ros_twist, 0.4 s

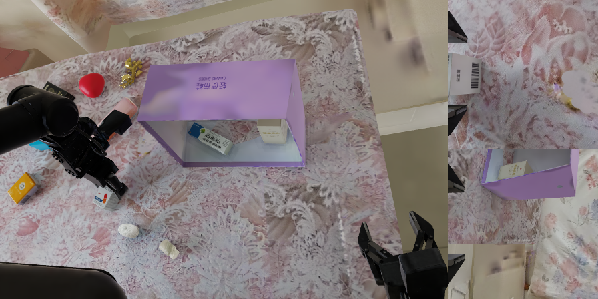R 252 -270 170, 85 23 -47, 26 -96 0, 69. L 330 354 26, -29 12 -95, -40 -92 0, 70. Camera 155 -198 890, 29 28 -91, 8 -96 -27

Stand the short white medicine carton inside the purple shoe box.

right_twist: {linear: {x: 0.000, y: 0.000, z: 0.000}, angular: {x: 0.00, y: 0.00, z: 0.00}}
right_gripper: {position: 0.070}
left_twist: {linear: {x: 0.000, y: -0.002, z: 0.001}, angular: {x: 0.00, y: -0.01, z: -0.02}}
left_gripper: {position: 0.028}
